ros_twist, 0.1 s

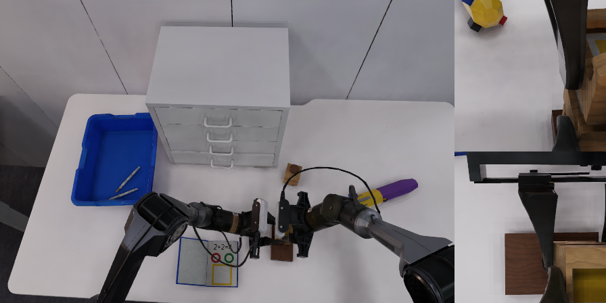R 241 -116 99, 3 40 -92, 100 -9 0, 46. L 243 -99 51, -8 -91 -40, -100 8 0, 46. Camera 1 7 1014, 46 4 -89, 2 -100 -4

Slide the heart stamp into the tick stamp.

right_twist: {linear: {x: -0.026, y: -0.009, z: -0.009}, angular: {x: -0.02, y: 0.08, z: 0.01}}
right_gripper: {position: 0.071}
left_twist: {linear: {x: 0.018, y: 0.009, z: -0.004}, angular: {x: 0.01, y: 0.01, z: 0.02}}
left_gripper: {position: 0.070}
